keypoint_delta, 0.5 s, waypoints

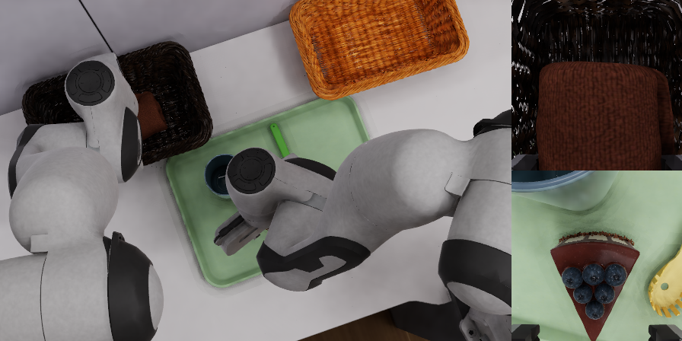R 36 1336 90, 13 98 -17, 78 1 62, 66. L -228 1340 262, 0 100 0, -29 0 96, 67. Camera 1427, 1 99 13, 100 -1 0

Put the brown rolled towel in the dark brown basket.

R498504498496501500504499505 L503499501494499511505499491
